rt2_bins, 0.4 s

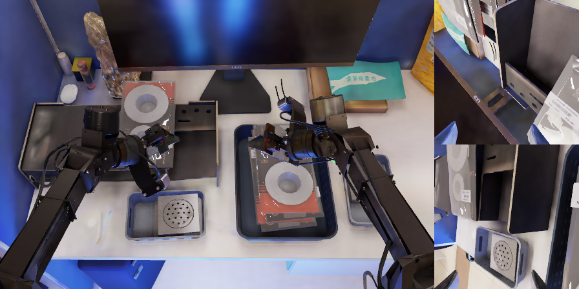R 441 -137 216, 38 70 -61, 5 -67 -74, 54. L 476 64 214, 42 -69 -58, 10 68 -73, 55. Camera -7 3 1005, 51 -5 -86, -11 -99 0

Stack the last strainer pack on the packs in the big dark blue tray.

0 140 161 127 125 123 126 94 142 162 128 131 125 127 93
